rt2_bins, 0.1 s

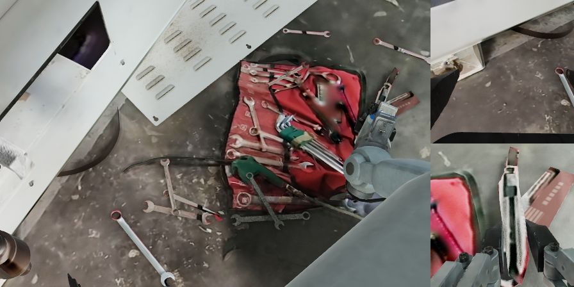R 354 -653 20, 40 -71 -58, -87 -49 0, 23. L 425 200 249, 81 -14 -57, -16 -99 2, 101. Camera 99 71 1202, 34 -27 -90, -62 -78 0

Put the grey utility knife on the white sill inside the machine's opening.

0 128 129 136 128 128 128 254 128 128 128 128 128 128 0
